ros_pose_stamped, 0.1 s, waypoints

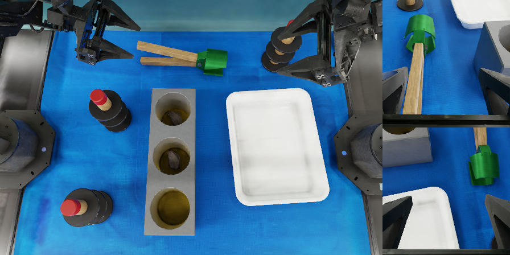R 145 -171 246, 10 74 -67, 99 -13 1, 70. L 224 145 169, -13 -94 -30, -99 13 4, 70. Camera -136 -2 676, 29 1 -96, 2 -100 -1
right_pose: {position: {x: 0.1447, y: -0.1711, z: 0.2458}, orientation: {x: -0.686, y: -0.603, z: -0.308, w: 0.265}}
right_gripper: {position: 0.0698}
left_pose: {position: {x: 0.2242, y: 0.1452, z: 0.1693}, orientation: {x: 0.541, y: -0.597, z: 0.379, w: 0.455}}
left_gripper: {position: 0.0698}

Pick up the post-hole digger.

right_pose: {position: {x: 0.1635, y: -0.1679, z: 0.2576}, orientation: {x: -0.687, y: -0.595, z: -0.316, w: 0.272}}
left_pose: {position: {x: 0.2445, y: 0.1467, z: 0.1698}, orientation: {x: 0.540, y: -0.591, z: 0.390, w: 0.456}}
